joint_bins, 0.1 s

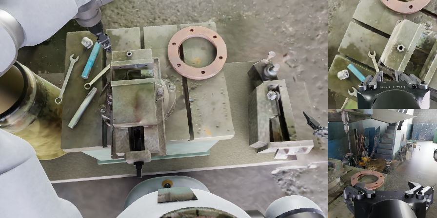R joints -104 67 98 116 29 -26 -72, 307 -461 278, 90 36 -26, 38 -92 3, 102. L joints 125 74 -52 -67 -87 37 52, 602 183 209, 5 -7 -100, -89 -45 -1, 31. Camera 99 22 965, 32 -3 -95, -8 -100 0

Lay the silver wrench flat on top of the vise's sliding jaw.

128 128 128 128 128 128 128 255 126 119 137 122 108 127 110 80
